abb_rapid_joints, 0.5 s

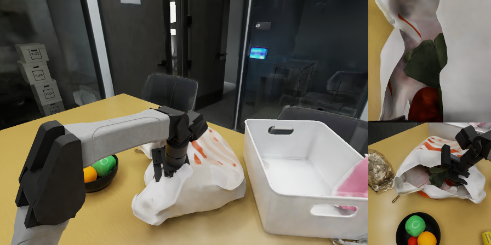R joints -10 120 110 -65 -21 -53, 440 -46 60, 30 32 -90, 72 -69 -1, 74. Camera 72 -319 510, 74 49 -46, 54 -84 -2
MoveAbsJ [-9.8,120.1,110.4,-65.5,-21.5,-53.0], vmax, fine, tool0;
g_MoveTo 74.0;

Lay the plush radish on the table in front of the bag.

MoveAbsJ [-8.9,120.3,108.7,-62.2,-20.3,-51.0], vmax, fine, tool0;
g_MoveTo 52.3;
